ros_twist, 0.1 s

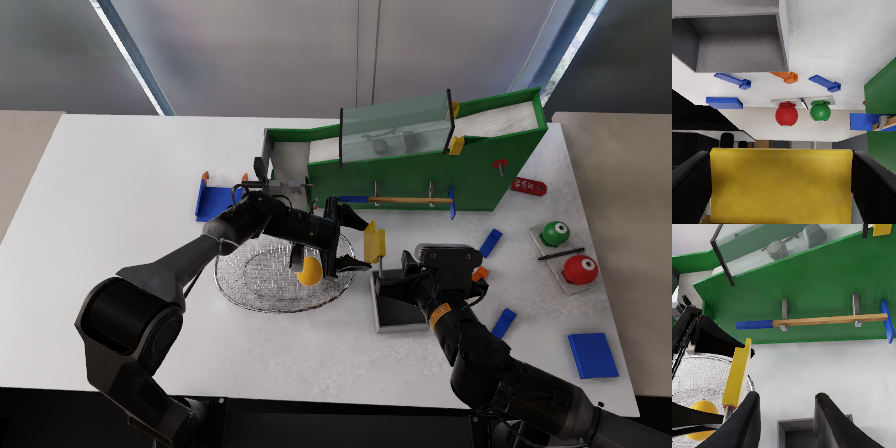R 253 -101 277, 82 20 -54, 11 -98 -19, 31. L 316 -13 177, 2 -83 -56, 100 4 -2, 80. Camera 3 0 875, 46 5 -89, 6 -100 -2

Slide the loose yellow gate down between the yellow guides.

right_twist: {linear: {x: 0.000, y: 0.000, z: 0.000}, angular: {x: 0.00, y: 0.00, z: 0.00}}
right_gripper: {position: 0.030}
left_twist: {linear: {x: 0.025, y: -0.077, z: 0.014}, angular: {x: -0.20, y: 0.07, z: 0.13}}
left_gripper: {position: 0.068}
